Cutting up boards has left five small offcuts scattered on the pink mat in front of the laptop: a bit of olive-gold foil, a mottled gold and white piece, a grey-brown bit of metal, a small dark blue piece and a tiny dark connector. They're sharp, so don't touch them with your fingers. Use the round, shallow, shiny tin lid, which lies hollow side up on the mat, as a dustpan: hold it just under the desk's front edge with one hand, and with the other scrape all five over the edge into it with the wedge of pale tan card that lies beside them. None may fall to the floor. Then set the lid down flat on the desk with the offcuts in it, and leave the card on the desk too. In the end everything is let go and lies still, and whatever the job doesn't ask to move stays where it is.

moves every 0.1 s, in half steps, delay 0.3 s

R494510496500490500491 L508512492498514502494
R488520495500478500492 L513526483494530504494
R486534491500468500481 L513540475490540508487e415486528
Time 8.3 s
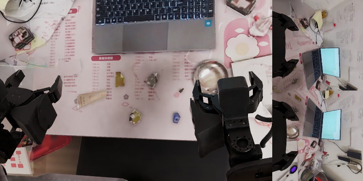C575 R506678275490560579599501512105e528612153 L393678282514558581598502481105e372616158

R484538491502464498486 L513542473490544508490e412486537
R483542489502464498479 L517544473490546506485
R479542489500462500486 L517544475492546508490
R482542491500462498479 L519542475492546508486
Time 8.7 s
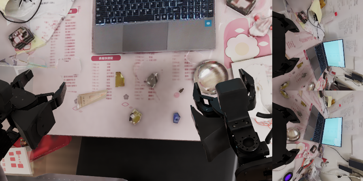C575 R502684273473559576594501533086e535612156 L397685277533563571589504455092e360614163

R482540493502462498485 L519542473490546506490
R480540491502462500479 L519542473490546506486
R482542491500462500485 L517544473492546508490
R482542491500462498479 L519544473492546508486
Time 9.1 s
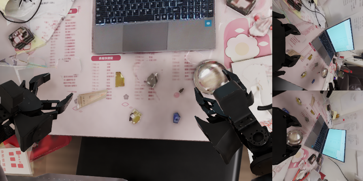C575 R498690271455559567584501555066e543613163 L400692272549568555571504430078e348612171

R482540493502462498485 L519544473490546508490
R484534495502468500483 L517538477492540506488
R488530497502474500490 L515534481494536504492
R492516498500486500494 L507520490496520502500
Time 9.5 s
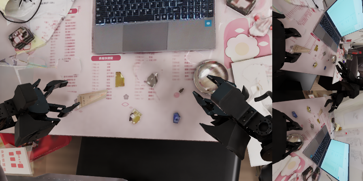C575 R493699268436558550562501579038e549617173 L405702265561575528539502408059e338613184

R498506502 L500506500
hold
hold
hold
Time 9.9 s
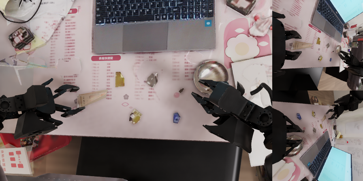C575 R491703268431558543553500585028e551620179 L407706263563576516525500403052e336615192

hold
R502508498 L500506500
R502518498 L500512500
R502522500 L500514500
R500522500 L500516500
R500520500 L500516500
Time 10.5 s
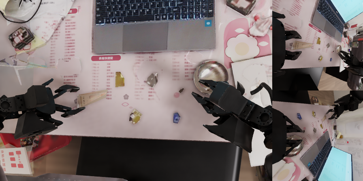C575 R492705268431558543553500585028e551620180 L406707263563576516525500403052e337616192

R500520500 L500516500
R500518500 L500516500
R498514500 L500512502
R498510498 L498508500
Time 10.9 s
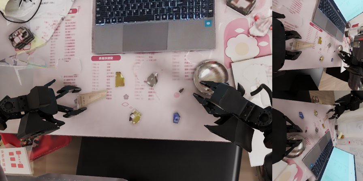C575 R492708267431558543553500585028e549622181 L406710263563576516524500403052e338617192

R502508496 L496506496
R502508494 L496504496
R502506494 L496504496
R502506494 L496504496
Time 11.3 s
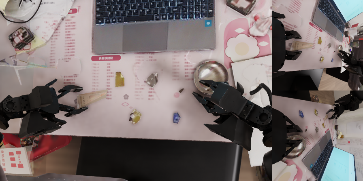C575 R491709268430557543553500585028e548623182 L407711263563576516524500403052e338618193

R502506494498500498472 L496506496498500502460
R502506494498500498472 L496506496498500502460
R502506492498500498483 L498506492498500502460
R502506494 L497508490498500502462
R504506494 L497508490498500502462
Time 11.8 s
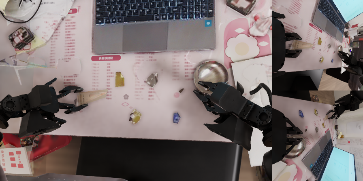C575 R491709268430557543553500585004e548623182 L407710264563576517524501403038e338618193

R504506494 L497508490498500502462
R502506494 L497508490
R504506494 L497506490
R504506494 L497504490
R502506494 L497504490
R500500500500500500496 L500500500500500500490
L500500500
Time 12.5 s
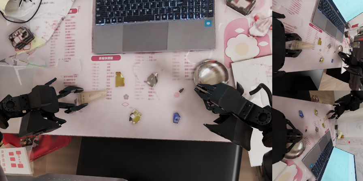C575 R491709268430557543553500585004e548623181 L407710264563576517524501403038e338618193

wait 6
R500476498 L500490500500500500505
R500452496 L500480500
R486452467502482502496 L506470502
R475470433502464502496 L510468501
R469488411500456500496 L528478495502494500500
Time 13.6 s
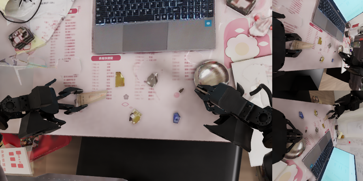C575 R491707268431558543553500585004e550622181 L407710263562576517525501403038e338617192

R465494406500454500496 L540488492502490500500
R465496404500452502496 L557492483500490496500
R465498404500452502496 L561494485500488498500
R467498406502452502496 L565494483500488498500
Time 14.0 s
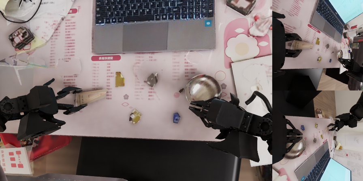C575 R487702253422558524530500595004e555616180 L409705263561577519528502404038e338616190

R465496408500454502496 L567494481502488498500
R467496408500454502496 L559494483502490498500
R465494408502452502496 L555494483500490496500
R463498412502452502496 L544498490500492498500
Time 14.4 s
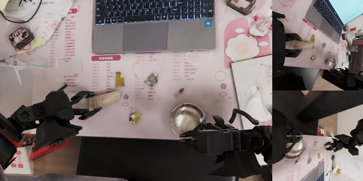C575 R480702233418558495495501600004e558615183 L421705260559577525537502407038e344620186

R460498416500454504496 L535500488500494498500
R439518451500472504496 L522506497
R423540484500490504496 L512512499
R416550504 L504516502
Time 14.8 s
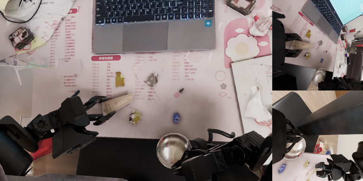C575 R473703210427558464457501590004e556618185 L431706257558576530544502410038e351624182

R418552510 L502514504
R427536518 L502510504
R437518521 L502508506
R465504518 L502504506
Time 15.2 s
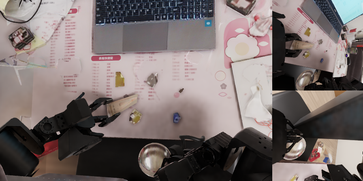C575 R460711208428557461453501588004e547626187 L432708256558576530544502410038e352625181

R487498513 L502500504
R498498508 L504496504
R496498506 L504496504
R496496504 L502496504
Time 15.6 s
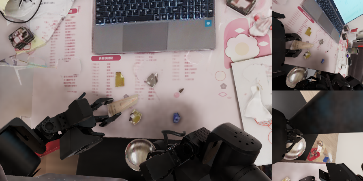C575 R451715211428557461453501588004e539632189 L432710256558576530544502410038e353625182

R496496504 L502496504
R496496504 L502496504
R496496504 L502496504
R496496504
R498498504
R498498504
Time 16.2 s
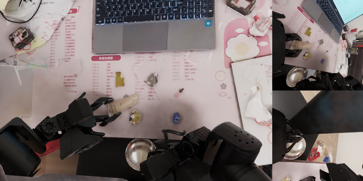C575 R451716211428557461453501588004e539632190 L432710257558576530544502410038e353625182

R498498504
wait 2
R494500500 L504502494500504502500
R490500499 L507504490498508504500
R492500498 L513502479498514502500
L517498475500520500500
L518500463500526500500
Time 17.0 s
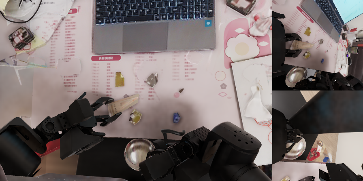C575 R450715211427556461453500588004e539632190 L432710256558577529542502409038e352625183

L520502457500530500500
L521504431500532500500
L521502409500534500500
L516496423498520500500
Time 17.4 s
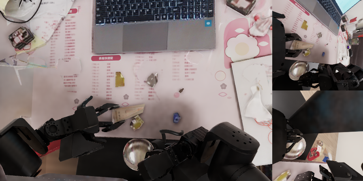C575 R449715211427556461453500588004e539633190 L436710250561577519527502404038e350625185

L510490451498506500500
L506480502498496500500
L508472536498490498500
R516502497 L515478593502482498500
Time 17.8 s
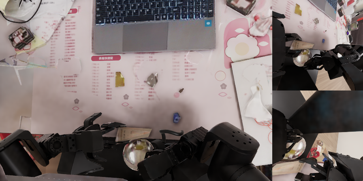C575 R449715211427556461453500588004e539633189 L440709236563577509510503401038e347623187

R530502494 L517492631502474500500
R542502496 L516498649504472500500
R544502500 L515502647502472500500
R528502501 L513502634500474500500
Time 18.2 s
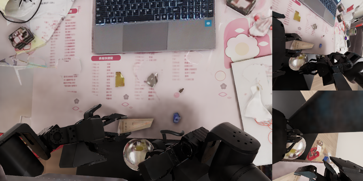C575 R450715211427556461453499588004e539632189 L442705247563577514520501402038e351626188

R512504499 L512502620502476498500
R504502500 L506518570502486500500
L497534528
L496532504
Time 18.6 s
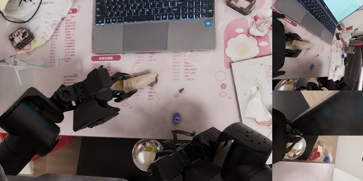C575 R456715211427556461453500588004e543630190 L446705278559576528540502408038e364637197

L498520502
L500508500
hold
hold
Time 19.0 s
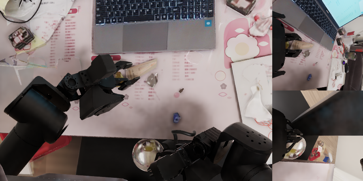C575 R457715211427556461453500588004e543630190 L446710282558576529542503409038e368639201

hold
R506500500 L506500492498510502500
R512500499 L511498483498520502500
R510500499 L515498475500534502500
L518500469500544502500
L514502463500552502500
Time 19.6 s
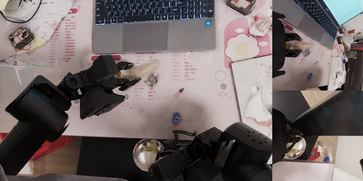C575 R457715211427556461453500588004e543630190 L447710281559576526538502407038e367639202

L514502459500558500500
L503504442500544502500
L496502424500530502500
L495500398498516500500
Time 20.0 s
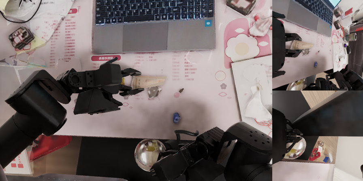C575 R458715211427556461453500588004e544630190 L451710273564576504504502400038e361638210

L492500390
L492500380
L490498378
L494492412
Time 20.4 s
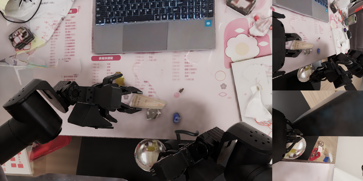C575 R458715211427556461453500588004e544630190 L450710258563577494486503401038e355635209

L497488448
L488476497502492498500
L477470521500484498500
R482500497 L461480554500472500500
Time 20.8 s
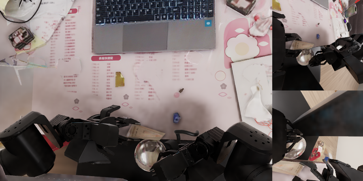C575 R458715211427556461453500588004e544630190 L448709238563577493486502401038e349629198

R464500496 L448492573502462500500
R452498498 L440500575500458500500
R452498502 L438502575500458500500
R470498506 L440500577500458500500
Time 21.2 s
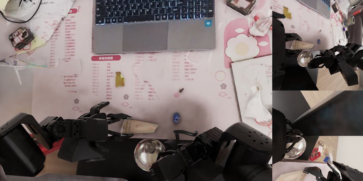C575 R455716210428557461453500588004e542631190 L442705247565576505505503400038e346626195

R488498503 L438500575500458502500
L438502575500458502500
L440500575500458500500
L442502571500460500500
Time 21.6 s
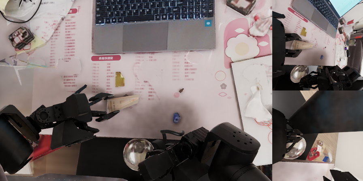C575 R450715211427556461453500588004e539633189 L431705260561576522531502405038e347625191

L443506565500462500500
L464520538500478500500
L483532513500494502500
L494526504
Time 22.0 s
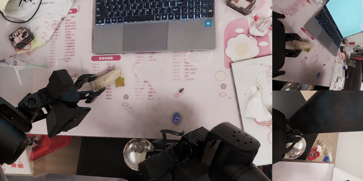C575 R450715211427556461453500588004e539633190 L420705275552576539558502418038e352627187

L500514500
L500506500
hold
hold
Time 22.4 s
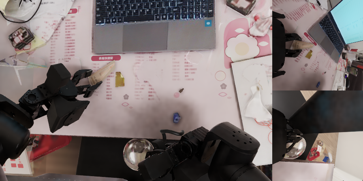C575 R450715211427556461453500588004e539633190 L416710279549576542563502422038e354629187

hold
L511500487498500502500
L523500477496500504500
L544500454
L555500439
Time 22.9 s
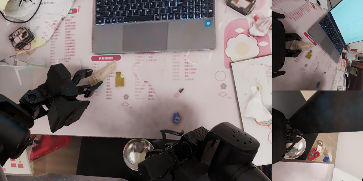C575 R450715211427556461453500588004e539633190 L417710279549576542563503422038e355629187

L559500431498524498500
L557500433498544498500
L543500442500552500500
L541500440500554500500
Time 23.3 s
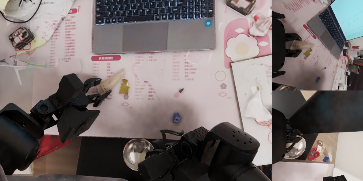C575 R450715211427556461453500588004e539633190 L427710268551577538557502418038e355629186

L531500436500556502500
L529500432500560500500
L520502413500540500500
L511502397500518500500
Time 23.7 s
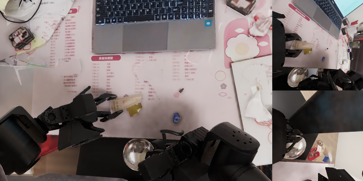C575 R450715211427556461453500588004e539633190 L434710257560577518527502404038e349627191

L511494409498506498500
L505488446
L514478491500502500500
L525470513
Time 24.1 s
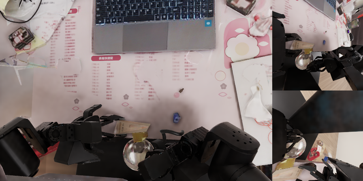C575 R450715211427556461453500588004e539633190 L438710238563577504503503400038e344624193

R512500495500516500497 L559476551500506498500
R524500491500532500497 L584490572500510496500
R542500490500542498497 L592496585502510496500
R548500490498548498497 L590502582502510498500
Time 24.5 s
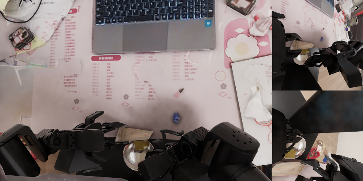C575 R449715211426556463455500589004e539632188 L442706238563578502501502400038e346625193

R548500492498552498497 L578504570502508498500
R548502494498552498497 L561506557502506500500
R548500498498550500497 L530520531
R552502499498550498497 L511530511
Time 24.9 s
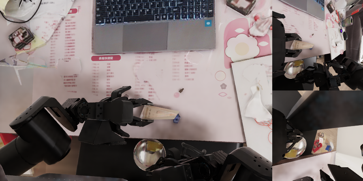C575 R456715210418556488484499599004e544625178 L461705254565576498494502400038e360637204

R548504504498546498497 L498530500
R540502508498540498497 L500516500
R522502507498522498497 L500506500
R510500505500508500497
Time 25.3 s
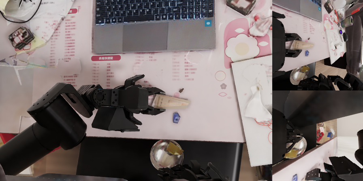C575 R466715211420556520524500597004e545617168 L467710259565576497492503400038e368640210

R504500504
R504500504
R502500504
R502500504
